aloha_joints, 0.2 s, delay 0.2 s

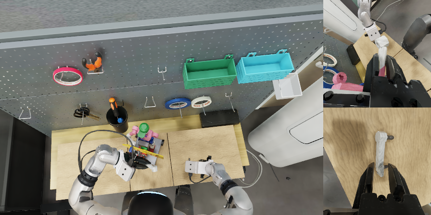R joints -34 -56 62 11 5 13 32, 257 -184 71, 25 26 -93, 97 -4 25, 23. L joints -29 51 -9 -21 -17 -11 -82, 205 48 302, -6 -87 -50, -68 40 -62, 15. Camera 75 -10 1257, 36 2 -93, 8 -100 1
[-0.500, 0.893, -0.163, -0.358, -0.297, -0.200, -1.424, 0.18, -0.601, -0.977, 1.074, 0.198, 0.081, 0.220, 0.565, 0.28]

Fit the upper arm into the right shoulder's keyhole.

[-0.500, 0.893, -0.163, -0.358, -0.297, -0.200, -1.424, 0.00, -0.578, -1.108, 1.020, 0.022, 0.138, 0.292, 0.568, 0.31]
